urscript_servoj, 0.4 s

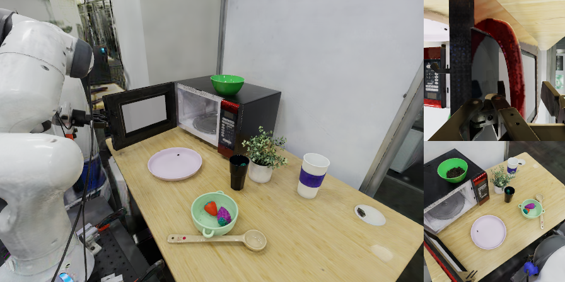R joints 49 48 37 -100 -92 81 141, 349 542 153, 89 -30 -34, 31 95 -1, 45. Camera 58 -475 598, 59 63 -50, 74 -68 1
servoj([0.8581, 0.8307, 0.6405, -1.7385, -1.6061, 1.4178, 2.4572])
rq_move(123)

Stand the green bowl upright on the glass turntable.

servoj([0.8524, 0.8212, 0.6479, -1.7571, -1.6081, 1.4213, 2.4690])
